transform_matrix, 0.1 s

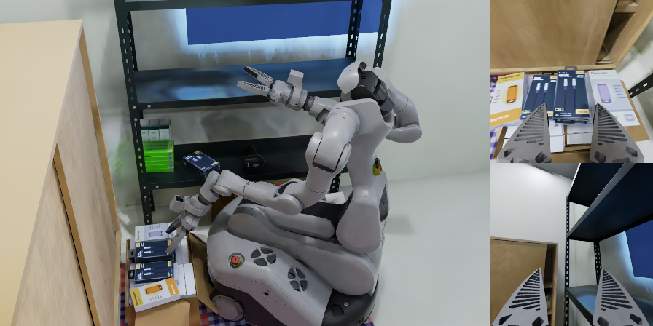R 415 -130 914, 92 18 34, 19 -98 0, 119. L 613 172 305, 53 28 -80, 48 -88 1, 100. Camera -219 1467 1710, 30 -77 -56, -93 -37 0
right matrix: -0.331 0.189 0.924 0.415 -0.063 -0.982 0.179 -0.130 0.941 0.001 0.337 0.914; gripper: 0.119
left matrix: 0.701 0.479 0.528 0.613 0.387 -0.878 0.283 0.172 0.599 0.006 -0.801 0.305; gripper: 0.100

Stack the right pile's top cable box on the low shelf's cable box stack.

right matrix: -0.331 0.189 0.925 0.415 -0.062 -0.982 0.179 -0.130 0.942 0.001 0.337 0.914
left matrix: 0.699 0.481 0.530 0.615 0.386 -0.877 0.287 0.174 0.602 0.004 -0.798 0.305
